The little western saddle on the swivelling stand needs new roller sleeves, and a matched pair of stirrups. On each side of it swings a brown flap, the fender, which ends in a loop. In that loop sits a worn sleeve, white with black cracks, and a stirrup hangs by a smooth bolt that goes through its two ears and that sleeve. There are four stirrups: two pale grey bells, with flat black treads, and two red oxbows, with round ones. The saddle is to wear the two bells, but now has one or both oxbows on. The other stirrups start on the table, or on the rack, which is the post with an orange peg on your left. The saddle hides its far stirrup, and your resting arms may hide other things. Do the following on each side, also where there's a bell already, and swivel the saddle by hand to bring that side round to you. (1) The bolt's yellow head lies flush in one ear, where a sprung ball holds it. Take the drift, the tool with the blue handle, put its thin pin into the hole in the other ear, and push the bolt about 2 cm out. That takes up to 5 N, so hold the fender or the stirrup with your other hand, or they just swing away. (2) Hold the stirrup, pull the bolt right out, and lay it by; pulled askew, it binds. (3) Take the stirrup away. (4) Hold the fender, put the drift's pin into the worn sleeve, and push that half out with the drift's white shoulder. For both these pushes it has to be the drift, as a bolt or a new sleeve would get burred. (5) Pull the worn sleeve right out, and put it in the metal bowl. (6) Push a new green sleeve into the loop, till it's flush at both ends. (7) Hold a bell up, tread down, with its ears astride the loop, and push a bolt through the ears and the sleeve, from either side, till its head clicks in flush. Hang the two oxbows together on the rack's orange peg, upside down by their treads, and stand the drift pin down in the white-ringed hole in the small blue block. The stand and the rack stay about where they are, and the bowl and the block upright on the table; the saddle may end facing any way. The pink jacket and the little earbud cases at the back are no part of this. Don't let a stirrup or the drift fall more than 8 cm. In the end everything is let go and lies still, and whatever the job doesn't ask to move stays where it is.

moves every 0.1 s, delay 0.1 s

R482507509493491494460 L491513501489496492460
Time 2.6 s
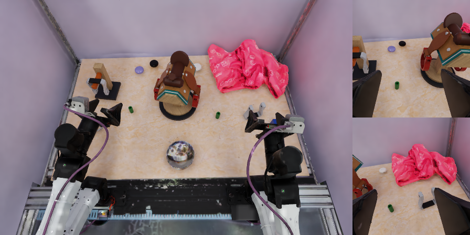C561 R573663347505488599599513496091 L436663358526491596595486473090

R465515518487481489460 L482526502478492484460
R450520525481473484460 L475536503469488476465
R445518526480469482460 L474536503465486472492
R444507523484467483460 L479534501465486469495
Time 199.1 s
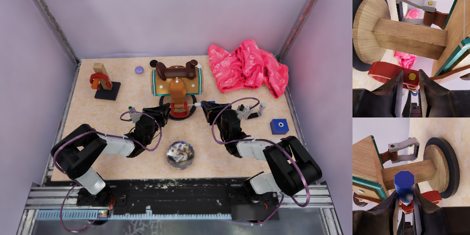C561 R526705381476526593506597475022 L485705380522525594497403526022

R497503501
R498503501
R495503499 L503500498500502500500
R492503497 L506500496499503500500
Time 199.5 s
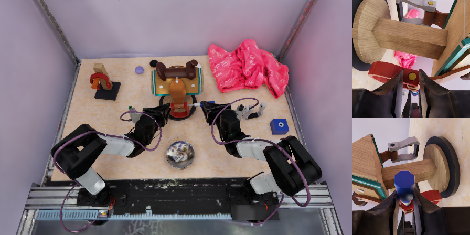C561 R526705381476526593506597475022 L485705380522525594497403526022

R490503495 L509500495499505500500
R489503495 L511500494499506500500
R486503493 L513500492499507499500
R484503492 L516500490499509499500
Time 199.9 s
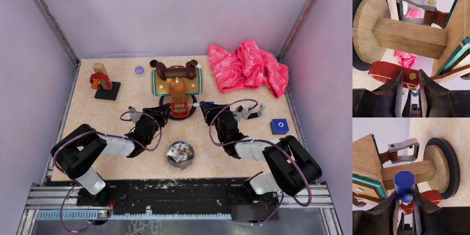C561 R525705381480526595507597475022 L485706380523525594497404526022

R484503492498497502490 L516500490499509499500
R485503493498496502490 L516500490499508499500
R489503496499497502490 L513500492499507499500
R489503495499496502490 L513500492499507499500
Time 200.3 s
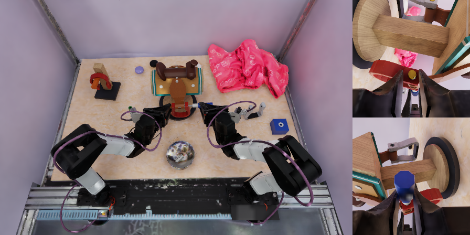C561 R524705380481526595508597475022 L486706379524525594497404527022

R489503498499496503490 L510500494499505500500
R489503501499496503490 L508500496500503500500
R490503503499496502490 L505499498500501500500
R492503505499496502490 L501499501500499501500
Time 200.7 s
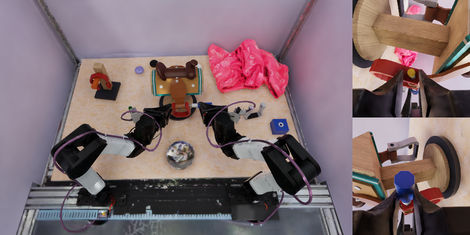C561 R523705381480526595506596475022 L486706379525525593498404527022

R495502503500497501490 L496499504500497501500
R497502502 L494499506501495501500
L494499506501495501500
L495499505501496501500
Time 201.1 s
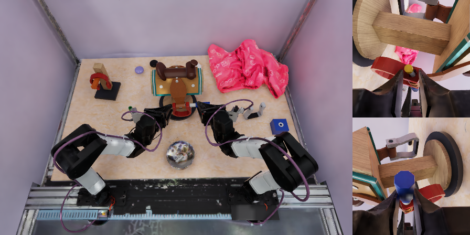C561 R521706381478527594506596474022 L487706379526525593498404527022

L495499505501496501500
L495499505501496501500
L495499505501496501500
L495499505501496501500
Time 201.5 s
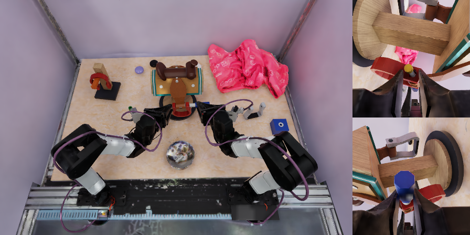C561 R521706381477526594506597475022 L486706379525525593498404527022

L496499505500497501500
L497499504
R502501500 L498499504
R502501500 L499498503
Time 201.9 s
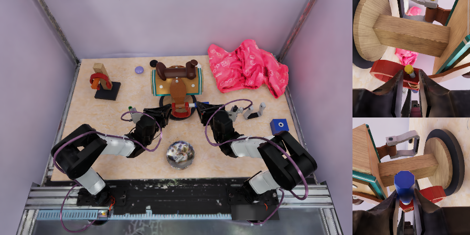C561 R520706381476526594506597475022 L486706379524526594498404527022

R502501500 L500498503
R502501500 L501497502
L501497502
hold
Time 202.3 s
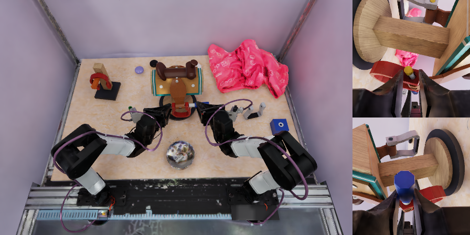C561 R520706381476526594506597475022 L486706380523526594498404527022

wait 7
R503498501499501497490 L501502501
R505495503499501494490 L501504502
R505495503499501494490 L501504502501500499478
R503496503499501494490 L501504502501500499478
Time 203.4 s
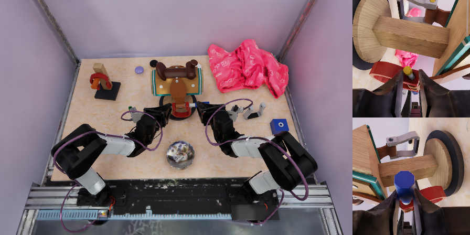C561 R521705381477526594508596475022 L486706380523526594498404527017

R501497502499501496490 L501501502501500499488
R501498502 L500501501501500499489
R501498502 L500501501501500499489
R501498502 L500502501500500500489
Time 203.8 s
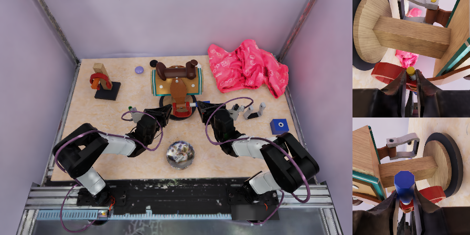C561 R521705382477527594510596475022 L486706380523525594498404527012

R501499501
hold
hold
hold
